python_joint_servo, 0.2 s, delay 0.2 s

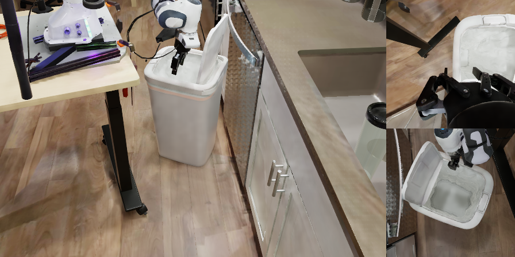R joints -19 56 7 -132 -10 178 37, 369 -31 -267, -16 14 -98, 65 76 0, 78. Camera -95 -1471 701, 26 70 -66, 94 -35 1
arm.servo_j([-0.340, 0.986, 0.114, -2.312, -0.182, 3.105, 0.640])
arm.gripper.move(0.078)

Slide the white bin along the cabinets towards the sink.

arm.servo_j([-0.327, 1.051, 0.103, -2.273, -0.182, 3.133, 0.643])
